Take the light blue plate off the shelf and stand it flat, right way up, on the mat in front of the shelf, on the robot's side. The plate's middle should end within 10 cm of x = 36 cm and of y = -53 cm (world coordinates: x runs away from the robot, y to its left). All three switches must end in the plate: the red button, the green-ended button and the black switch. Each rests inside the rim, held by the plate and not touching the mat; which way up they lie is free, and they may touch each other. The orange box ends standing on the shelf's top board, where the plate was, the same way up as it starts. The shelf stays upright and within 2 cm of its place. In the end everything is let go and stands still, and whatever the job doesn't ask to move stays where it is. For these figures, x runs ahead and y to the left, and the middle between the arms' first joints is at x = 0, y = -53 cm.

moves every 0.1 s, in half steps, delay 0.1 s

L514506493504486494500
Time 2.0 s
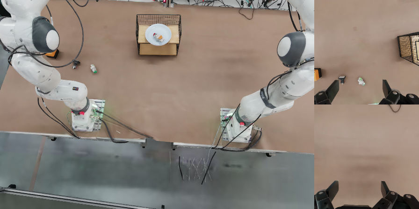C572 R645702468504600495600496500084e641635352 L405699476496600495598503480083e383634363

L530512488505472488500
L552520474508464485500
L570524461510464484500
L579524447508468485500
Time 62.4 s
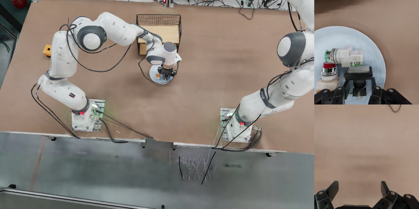C572 R645702468504600495600496500083e641635352 L521797403501600500597499477040e421665392

L428402509
L401412507
L380434506496502506500
L370450504496502506500
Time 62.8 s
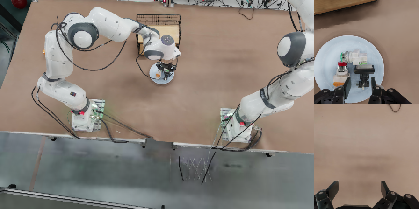C572 R645702468504600495600496500083e641635352 L517786407502600501598498478040e415658389

L369464503
L373472501
L376478502496500502540
L377480503498500501540
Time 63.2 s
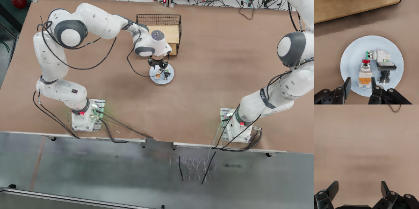C572 R645702468504600495600496500083e641635352 L502782410500600501597500478040e406650385

L376482506498500501540
L376482506498500501530
L377482508501500502517
L377482508
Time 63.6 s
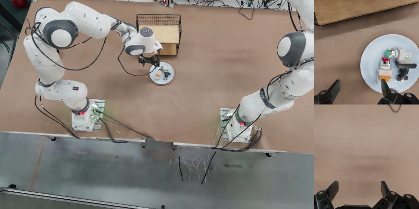C572 R645702468504600495600496500083e641635352 L488781413501600499597499478081e398644380

L377484508
L377484510
L377484512
L377486514
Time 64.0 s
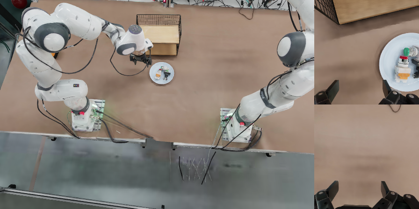C572 R645702468504600495600496500083e641635352 L473779415502600498597498478083e393639373

L376486515
L376488515504498504500
L376488515504498504500
L377488517507498505500
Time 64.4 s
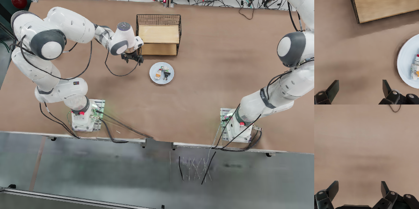C572 R645702468504600495600496500083e641635352 L459778418502600497597497478083e392635363

L377488519507500505500
L377488521506500504500
L378488520506498504500
L380490520505498502500
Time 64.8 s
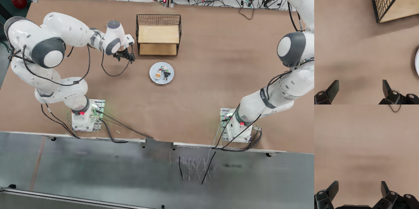C572 R645702468504600495600496500083e641635352 L444778421501600498597499477083e393633354

L381490517
L383488516
L385488515
L385488515
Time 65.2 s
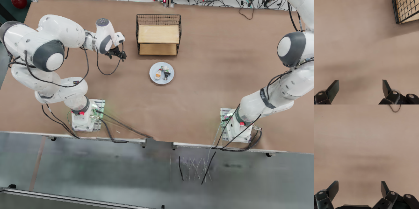C572 R645702468504600495600496500083e641635352 L429777425501600498597499478083e392632349

L385488512
L387488511
L388488509
L390488508
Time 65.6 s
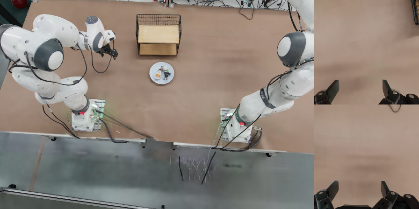C572 R645702468504600495600496500083e641635352 L415777429500600499597500478083e391632348

L390486508
L390486508
L390486508
L389488506
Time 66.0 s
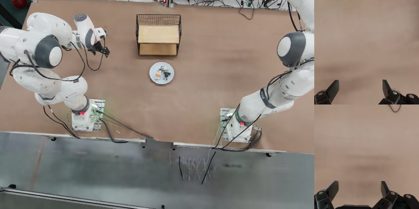C572 R645702468504600495600496500083e641635352 L400776433501600500598499479083e389632348

L388488504
L388488504
L391488505
L394488508
